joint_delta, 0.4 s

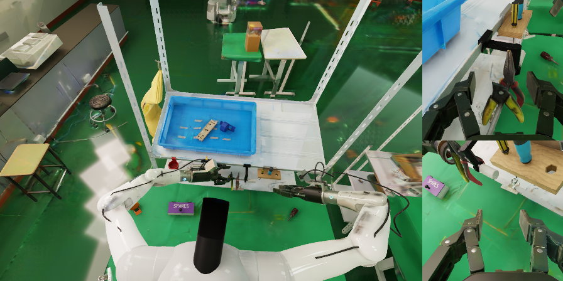R joints 124 -16 -100 35 -32 -91 22, 430 -350 275, 45 64 -62, 57 -74 -35, 48. L joints -100 52 81 -74 36 35 -7, 511 -108 276, 31 -90 -31, -95 -30 -5, 65. Camera -117 1 1281, 65 1 -76, 4 -100 3

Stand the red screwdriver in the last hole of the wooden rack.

R607497417591363578912501 L500500500500500500500501
